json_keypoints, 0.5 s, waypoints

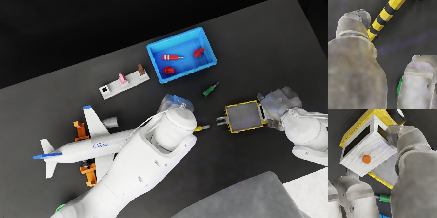R 320 -303 74, -2 -21 -98, -99 12 -1, 50, tips -48 -69 198, -44 -131 198, -19 -80 96, 0 -82 92, 20 -87 81. L 380 -40 64, -21 14 -97, 92 -30 -24, 73, tips -53 60 200, -52 145 199, -17 78 100, 1 80 93, 21 83 84. Camera 256 60 998, 19 -7 -98, -35 -94 0
{"right": {"points": [322.3, -277.7, 191.6, 354.5, -307.8, 74.6, 285.1, -299.2, 74.2], "thumb": [-48.3, -69.3, 198.5], "index": [-44.4, -130.6, 198.1], "middle": [-19.2, -79.8, 96.3], "ring": [0.2, -82.1, 92.4], "little": [20.0, -87.4, 80.9]}, "left": {"points": [404.6, -56.5, 180.0, 423.0, -53.8, 52.6, 336.8, -25.9, 74.9], "thumb": [-53.0, 60.4, 199.9], "index": [-52.5, 145.3, 199.5], "middle": [-16.8, 78.5, 100.1], "ring": [1.1, 79.7, 92.8], "little": [20.9, 82.5, 84.4]}}

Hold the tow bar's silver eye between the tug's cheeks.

{"right": {"points": [322.3, -277.8, 191.6, 331.4, -305.0, 74.5, 308.4, -302.1, 74.4], "index": [-44.2, -130.2, 198.1], "little": [20.0, -87.5, 80.8]}, "left": {"points": [393.3, -75.3, 158.2, 407.1, -69.4, 29.9, 319.5, -43.1, 57.2], "thumb": [-53.0, 60.5, 199.9], "index": [-52.1, 144.6, 199.6], "middle": [-16.7, 78.4, 100.2]}}
